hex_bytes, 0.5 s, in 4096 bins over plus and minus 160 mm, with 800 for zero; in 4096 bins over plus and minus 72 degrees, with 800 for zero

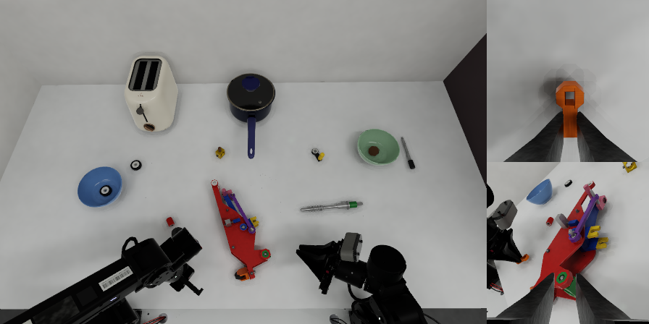R 134 692 101, -86 28 42, 50 58 64, 17. L -175 782 57, 3 100 0, 80 -2 -60, 9. Camera 805, -1 90 44, 100 1 0

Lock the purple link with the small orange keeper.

800800800800800800D0DC2A97649E8127F5C6AFFF
